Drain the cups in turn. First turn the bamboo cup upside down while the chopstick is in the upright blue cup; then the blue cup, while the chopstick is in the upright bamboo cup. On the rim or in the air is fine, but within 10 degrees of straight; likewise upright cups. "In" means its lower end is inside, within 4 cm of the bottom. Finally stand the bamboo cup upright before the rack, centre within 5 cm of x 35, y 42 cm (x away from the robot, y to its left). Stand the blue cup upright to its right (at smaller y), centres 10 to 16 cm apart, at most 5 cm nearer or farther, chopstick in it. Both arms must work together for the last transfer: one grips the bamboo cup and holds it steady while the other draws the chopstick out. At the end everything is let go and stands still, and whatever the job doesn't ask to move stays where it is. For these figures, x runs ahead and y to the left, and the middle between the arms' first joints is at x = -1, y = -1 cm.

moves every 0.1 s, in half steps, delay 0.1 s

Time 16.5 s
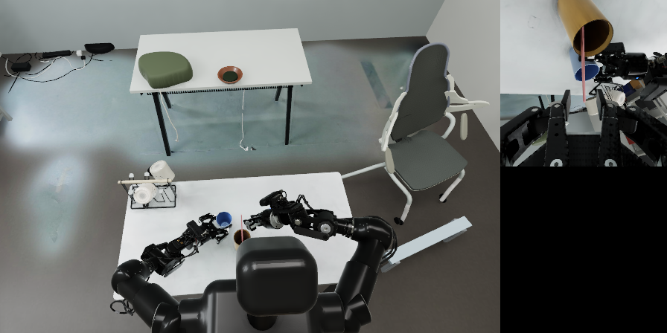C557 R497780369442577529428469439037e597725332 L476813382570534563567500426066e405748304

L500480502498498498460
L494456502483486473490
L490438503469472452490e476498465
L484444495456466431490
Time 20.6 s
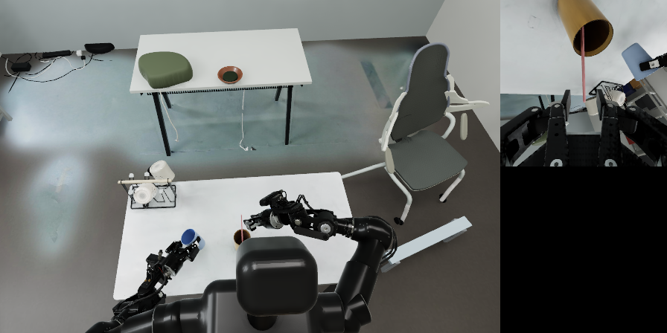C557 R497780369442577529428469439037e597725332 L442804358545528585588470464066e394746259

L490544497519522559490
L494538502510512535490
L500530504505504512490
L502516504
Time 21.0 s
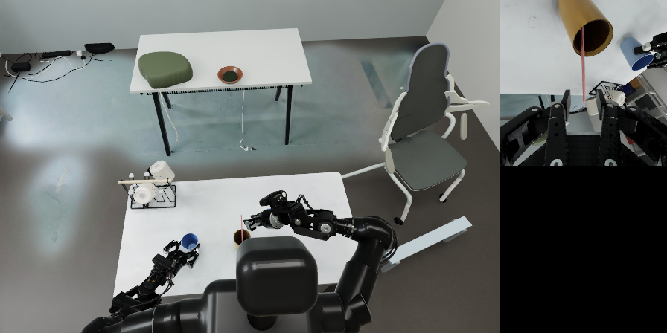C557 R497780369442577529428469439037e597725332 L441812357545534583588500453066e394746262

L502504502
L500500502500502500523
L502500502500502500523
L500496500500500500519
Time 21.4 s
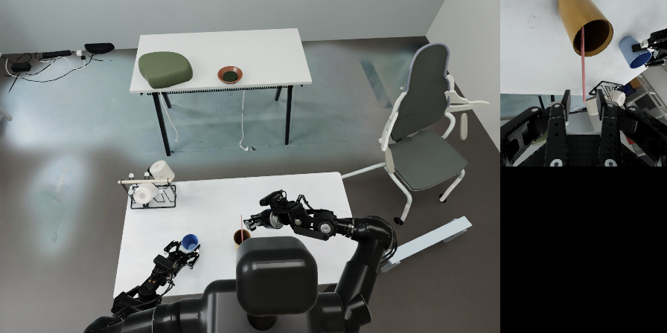C557 R497780369442577529428469439037e597725332 L441813358545534583588500452083e394747262

L498492496
L491468481500502500500
L484444469500504500500
L496434468498516504500
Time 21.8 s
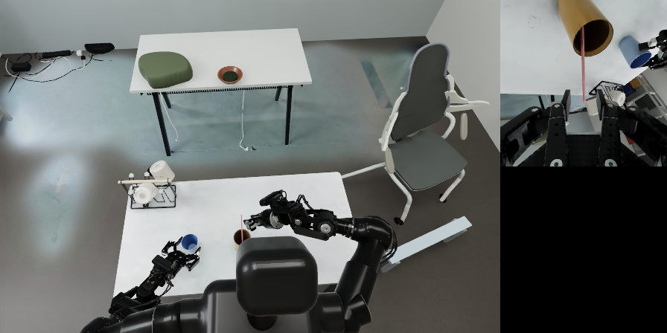C557 R497780369442577529428469439037e597725332 L440806355546533582587499452087e392741262

L514432469494526506500
L561448489494536508500
L604468508493542510500
L629470519498544504500
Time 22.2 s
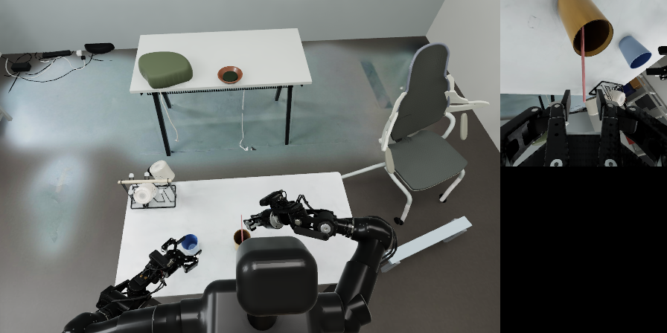C557 R497780369442577529428469439037e597725332 L451797351562541567574499432087e389733265

L639474518500542502500
L632478511502538500500
L622476507504534496500
L586482505504524498500
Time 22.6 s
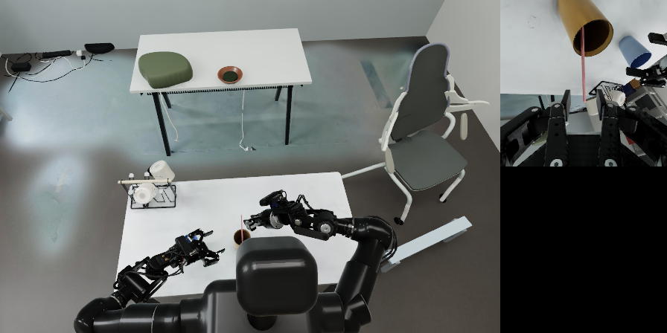C557 R497780369442577529428469439037e597725332 L477795352577543547552499415087e392741275

L560486503502516498500
L530492502500508498500e504496530
L512496503e497486522
L496496506
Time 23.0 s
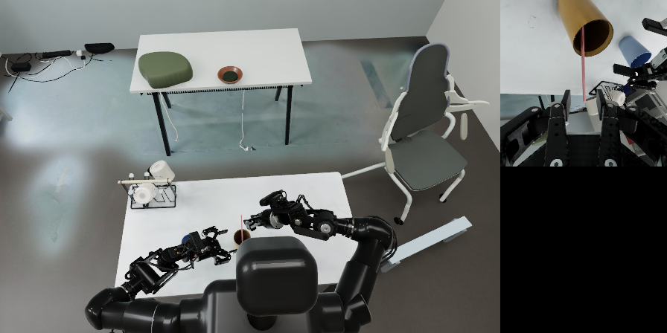C557 R497780369442577529428469439037e597725332 L485794352581542541546499411087e394745281

L498496504
hold
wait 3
R488514505 L510514505
R475528511 L522530509
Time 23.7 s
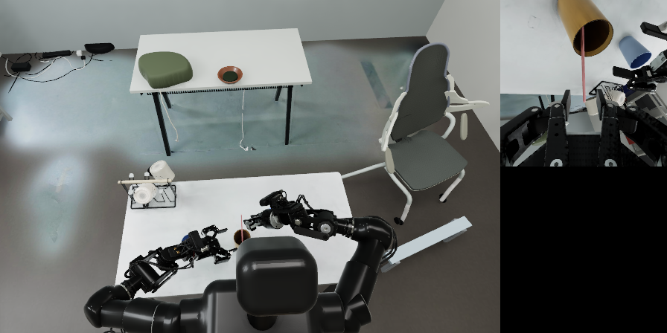C557 R496780370443576530427469439037e595726333 L485794353581542542546500411087e395746283

R461546512 L543548518
R453556515e449508523 L557562527
R464546508e457498520 L553550523e537534548
R476524507 L543534516e528516544
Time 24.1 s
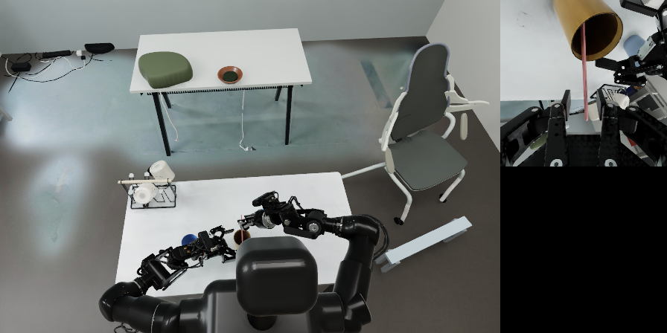C557 R489790372443577529427468439037e589728336 L494806356581542541546498411087e400753288

R486508503 L521514515
R494504498 L512504507
R498502498500500498463 L504502502502502500460
R498502498500500498463e494482504 L504500500502502500460e499488516
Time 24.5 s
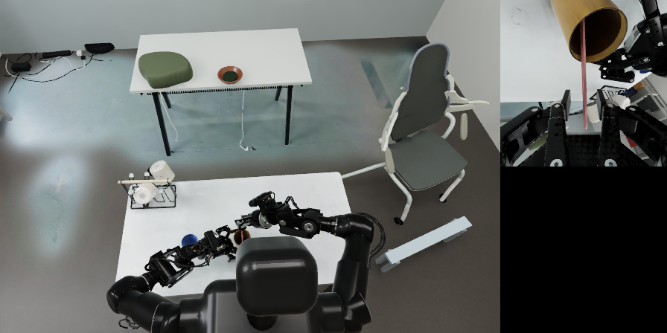C557 R488791373443577529427469439023e587727337 L496808359581542542546500411075e403754293

R496500498500498500478e494480504 L504498500500500500460e497484518
R496498500 L498498504500500502460
L498500504500500500460
L500502500500500500460
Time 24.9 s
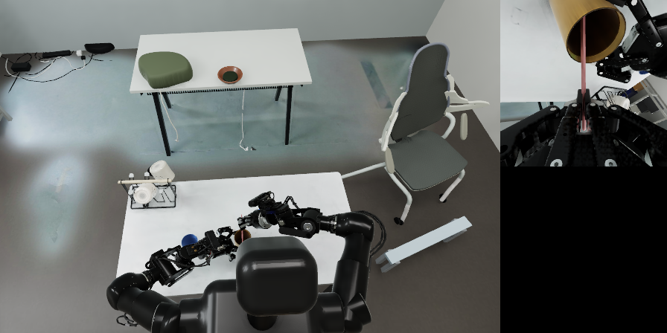C557 R488791373443577529427469438005e586725337 L497808359581542541546500411070e402752295

R500484502502498502496
R500468504504498504496e506466498 Le497486516
R504426508508496506496e518448493 Le497484516
R507394512512492509496
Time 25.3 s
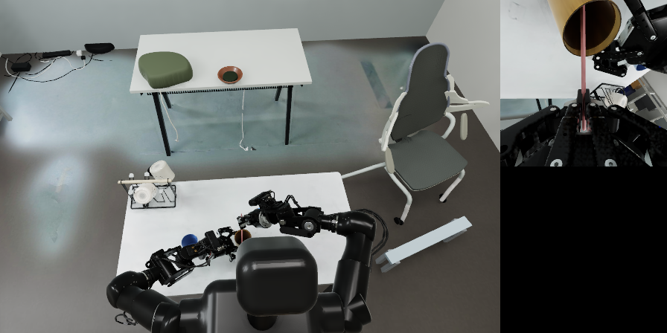C557 R488785373441575529429469436005e588721336 L497808358581542541546500411070e402752295

R511368513515492513496
R516362509515492513496
R516376507513492513496 L500494500
R518394505511494511496 L500488500
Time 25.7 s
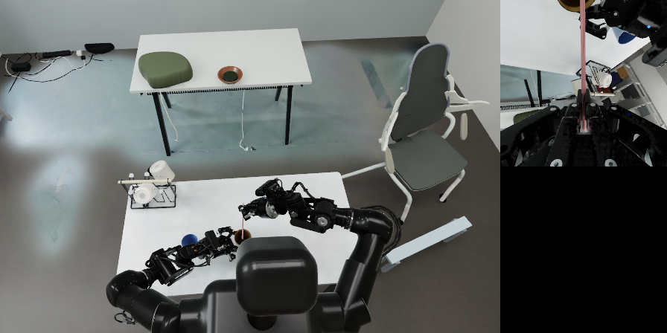C557 R489758374432566532437469429005e594711333 L497808359581542541546500411070e402750296

R514436503508496506496 L494470504500498500490e488472507
R506464502 L487454509500494500490e482464505
R502490500 L450454535504484500490
R498494500 L415462555504476498490
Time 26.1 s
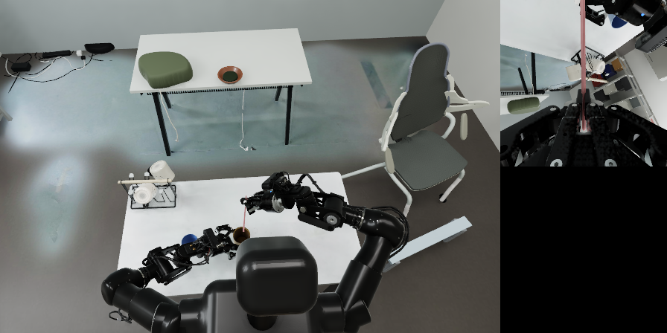C557 R491749374430564533439470427005e598708330 L493801361579542546550500414070e399745295

R480500491506496504496 L386478566502472498490
R463504484510492509496 L376488565500472500490
R432516466515482517496 L367496559500470500490
R410522457523476523496 L365496553502468500490
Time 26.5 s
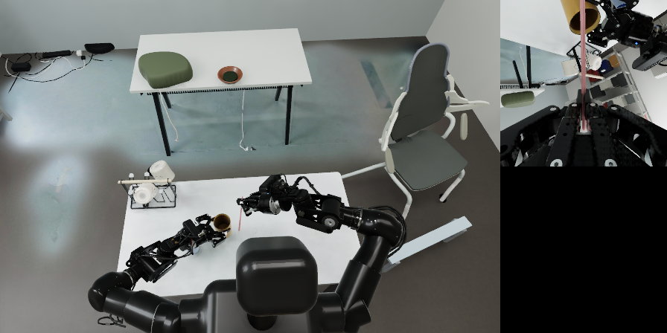C557 R484749373424555535445474421005e595712332 L469796375568540561567499426070e394739290

R401534443525474525496 L360502532500466502490
R401540439525474525496 L361500516500466500490
R405544437523476525496 L358502492498466502490
R409544441523478527496 L357504472498466502490
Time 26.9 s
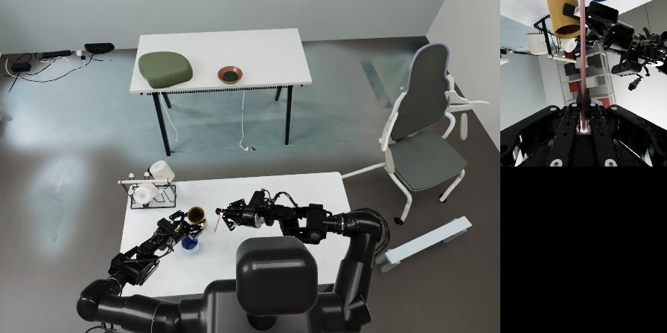C557 R464753363410531530464484408005e587724337 L441796379552539576583499444070e390732282

R429540450519482523496 L363508450498464502490
R446536461513488517496 L367512437496464504490
R467522476507492510496 L380520429496466502490
R481516483504494504496 L390528428496468502490
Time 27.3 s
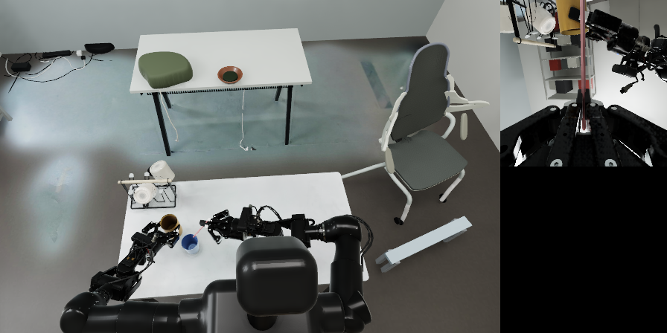C557 R452759355404516524474491404005e578734338 L414796369531539587594500466070e387725273

R492506494 L427540446494476502490
R498504494 L458544468496484502490
R500502496e502508498 L485542487500492500490
R500504498e502508498 L496544494
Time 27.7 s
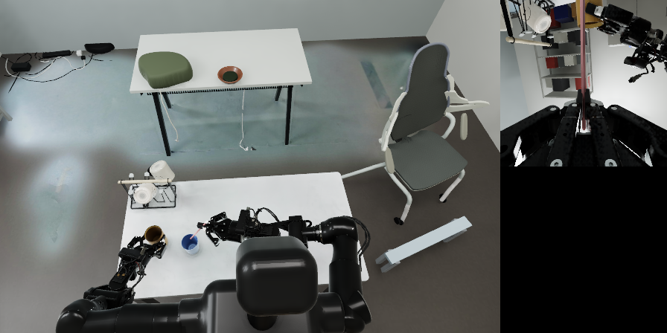C557 R451759354404515524475492404005e577736338 L403804361520542589597501478070e387724270

L500526498
L500512498
Le503512488
Le501510488
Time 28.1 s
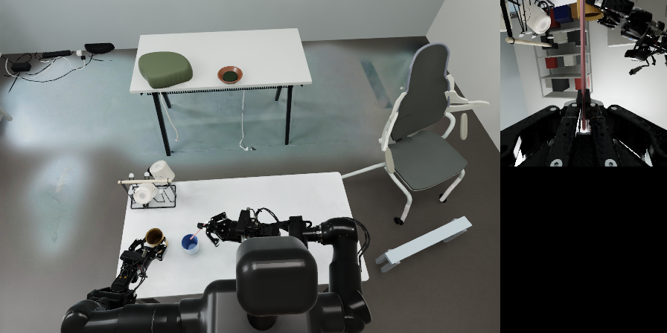C557 R451759354404515523475492403005e577737338 L403807362520541589597501478070e388728270

L500508494
L500506496
hold
hold
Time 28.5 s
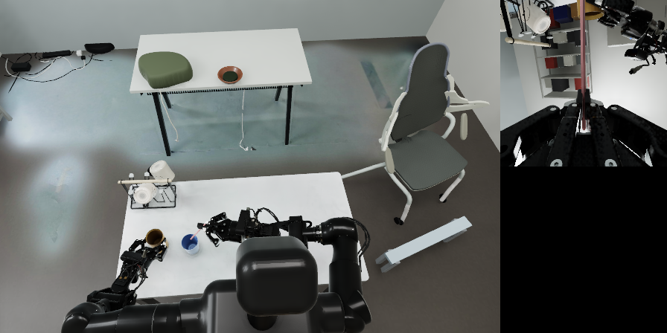C557 R451760354404515523475492403005e577737338 L403808361520542589598500478070e388729269

hold
hold
R496514500 L500500500500500500518
R490530501 L500500500500500500518
R484566501 L500496498500500500515
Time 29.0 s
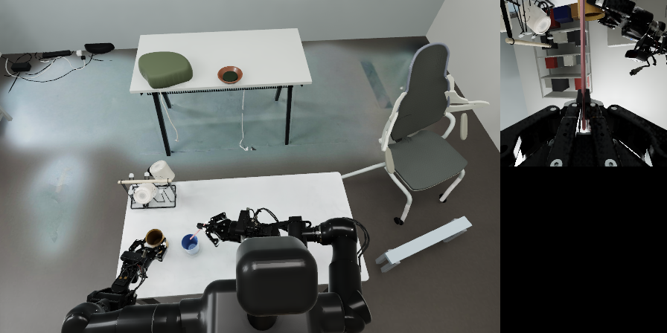C557 R451762355404514523475492403005e575740338 L403808361520542589598500478084e388728269

R480594501 L500494494
R480600499 L493472474
R482586497 L486450455e495438474
R486562497 L481438443e499416476
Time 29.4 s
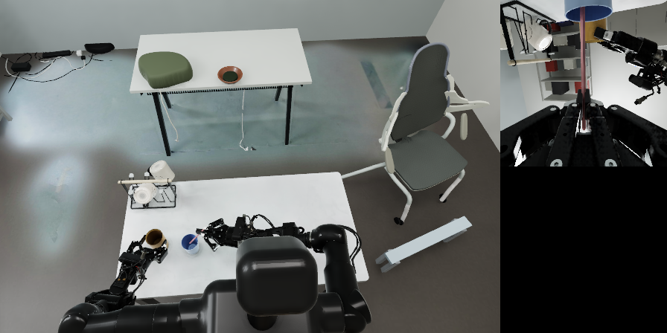C557 R447780355404514523475492403005e569748335 L403801358520540590598500478087e388722268

R490544497 L482442429
R494520498 L489466449494500502500
R498508498 L493488474
R500500498500500502540 L499500486
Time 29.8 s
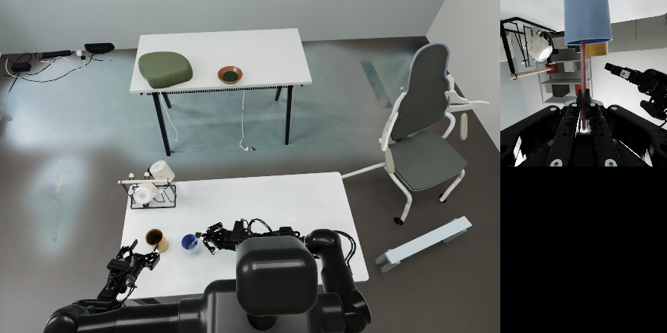C557 R446786355404515523475492403005e566752334 L401791350520540589598500479087e388710265

R500502498500500502540 L499508486
R504502498500500500540 L500504494
R508500498500500500540 L500502496
R536492494500500500540 L500502496
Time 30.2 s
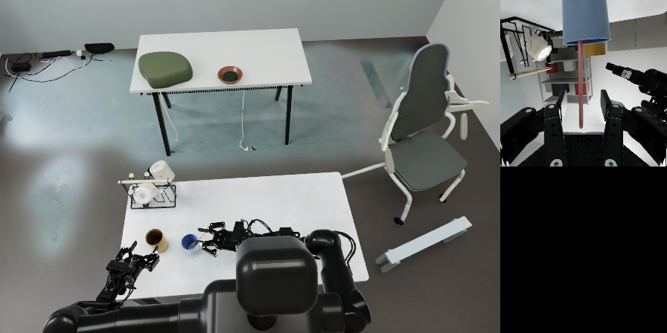C557 R446786354404514523476491403061e569751333 L400792348519541589598500479087e388709265

R565484490500502500526 L500502498
R571484492500502500510e572490494
R562486493e565492490
R536494498 Le501506488
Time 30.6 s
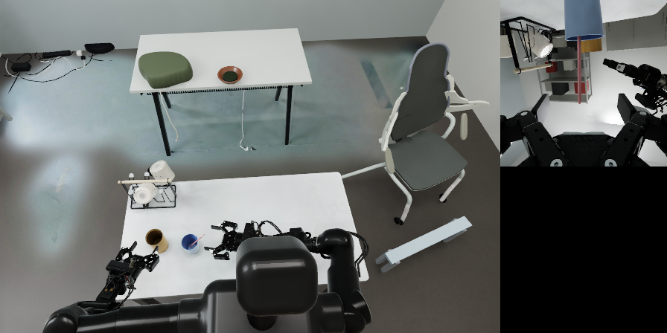C557 R458782351404514523476491403087e577750333 L400792348519542589598500479087e388709265

R514500503 Le501506488
L499516484
L500506494
L500496504
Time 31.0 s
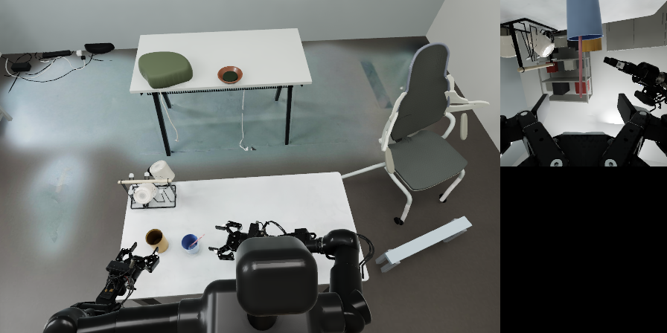C557 R459782351404514523476491403087e581749332 L400793348519542589598499479087e388709264

hold
L500504498
L500502498
hold
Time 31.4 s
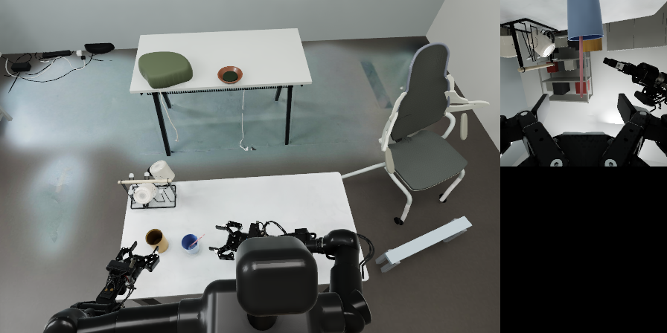C557 R460782352404514523475491403087e581749332 L400792348520542589598500479087e388710263

hold
hold
hold
hold
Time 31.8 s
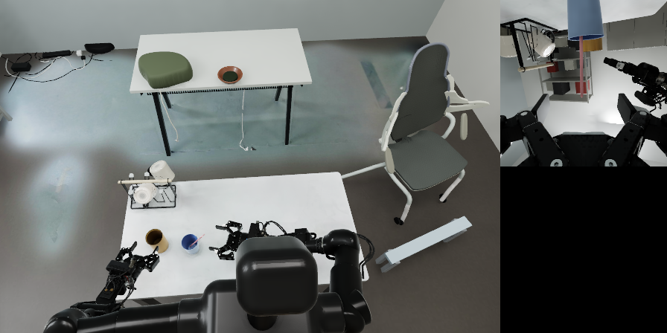C557 R460782352404514523475491404087e581749332 L400792348519542589598500479087e388710263

hold
hold
hold
hold
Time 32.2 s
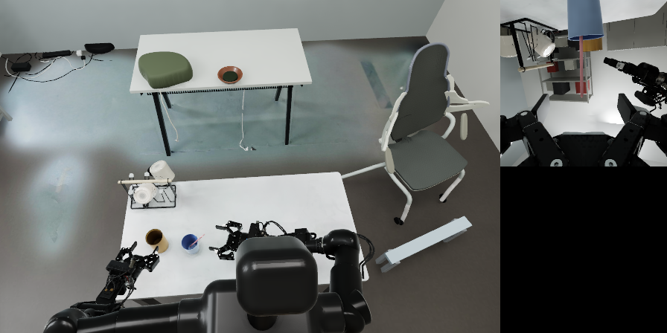C557 R460782352404514523475491404087e581749332 L400792348519542589598500479087e388710263

hold
hold
hold
hold
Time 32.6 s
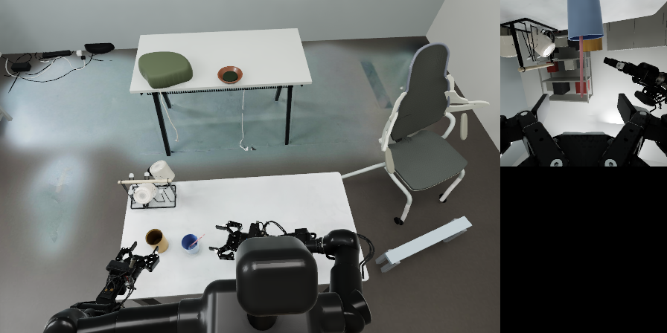C557 R460782352404514523475491404087e581749332 L400792348519542589598500479087e388710263

hold
hold
hold
hold
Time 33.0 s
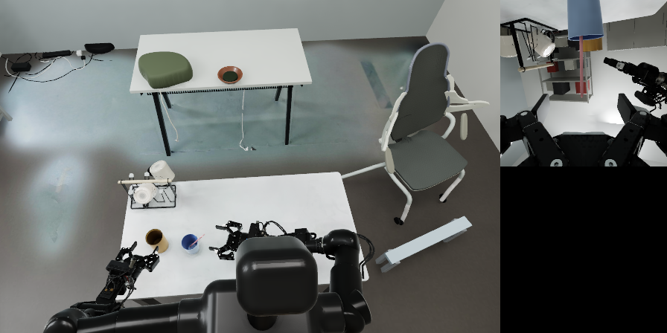C557 R460782352404514523475491404087e581749332 L400792348519542589598500479087e388710263

done
